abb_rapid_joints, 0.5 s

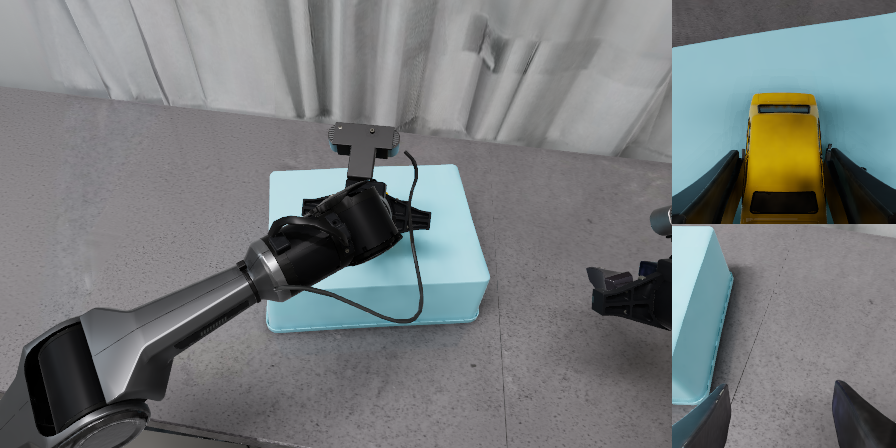R joints -19 68 -64 38 52 -47, 338 -298 186, 74 21 -64, 26 -97 -1, 56. L joints -47 113 -113 33 64 -56, 424 -5 135, 68 -3 -74, 0 -100 4, 44. Camera 3 -29 636, 62 11 -78, 17 -99 0
T_ROB_R: MoveAbsJ [-18.6,67.6,-63.5,38.0,52.3,-47.3], vmax, fine, tool0;
T_ROB_R: g_MoveTo 56.2;
T_ROB_L: MoveAbsJ [-47.2,113.3,-112.5,33.3,64.3,-56.3], vmax, fine, tool0;
T_ROB_L: g_MoveTo 43.8;

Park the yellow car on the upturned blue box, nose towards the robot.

T_ROB_R: g_MoveTo 56.1;
T_ROB_L: MoveAbsJ [-47.7,113.5,-108.5,42.0,59.7,-59.9], vmax, fine, tool0;
T_ROB_L: g_MoveTo 71.6;
